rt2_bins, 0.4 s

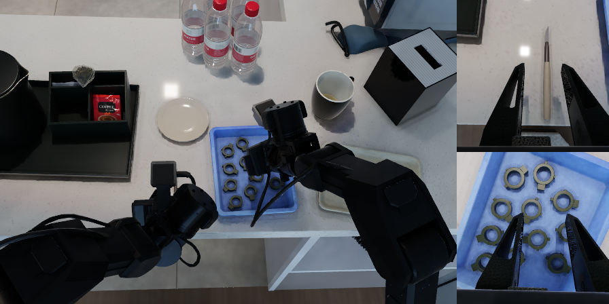R 443 -136 77, 54 24 -80, 40 -91 -1, 36. L 351 47 77, 77 0 -64, 2 -100 2, 34. Camera 11 6 885, 47 -9 -88, -4 -100 8

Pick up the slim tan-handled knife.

0 129 132 120 127 132 130 165 127 122 121 131 128 128 171
